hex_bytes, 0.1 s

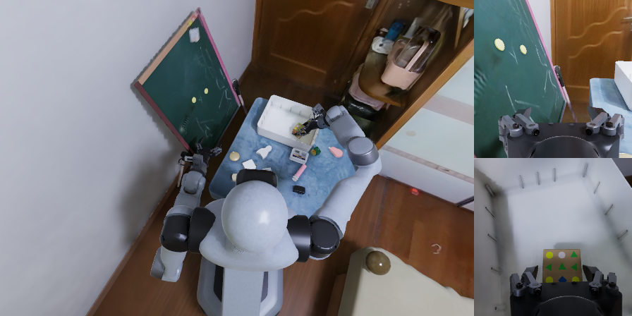R 358 1253 828, -39 87 32, 63 0 77, 73. L -120 1164 713, 23 28 93, 97 0 -23, 90. Camera 1289, 1 89 46, 100 -1 0

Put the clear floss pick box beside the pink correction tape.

83A7F17968008008002E2800800800800800800000
